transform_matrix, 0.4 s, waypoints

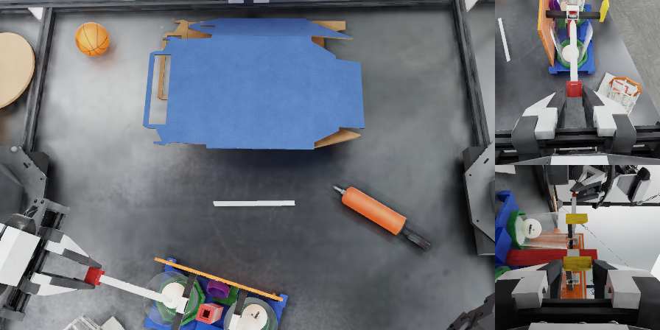R -253 37 139, 81 59 2, -3 -1 100, 32. L -131 231 139, -21 -68 -70, -96 29 1, 20. Camera -173 -7 781, 30 2 -95, 0 -100 -2
right matrix: -0.592 -0.026 0.806 -0.253 0.806 -0.006 0.592 0.037 -0.011 1.000 0.025 0.139; gripper: 0.032
left matrix: -0.201 -0.956 -0.212 -0.131 -0.673 0.292 -0.680 0.231 0.712 0.006 -0.702 0.139; gripper: 0.020

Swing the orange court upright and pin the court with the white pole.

right matrix: -0.597 -0.018 0.802 -0.254 0.802 -0.003 0.597 0.037 -0.008 1.000 0.017 0.135; gripper: 0.021
left matrix: -0.214 -0.953 -0.212 -0.133 -0.672 0.302 -0.677 0.218 0.709 -0.002 -0.705 0.139; gripper: 0.007
